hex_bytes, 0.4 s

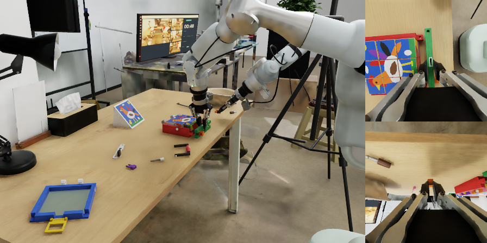R 176 449 1411, -64 71 29, -41 1 -91, 13. L 83 460 1214, 11 97 22, 89 1 -46, 14. Camera 484, 0 33 94, 100 0 0

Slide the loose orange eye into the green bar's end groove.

857A2C7ED85B7F783CFFF800800800800800800FFF
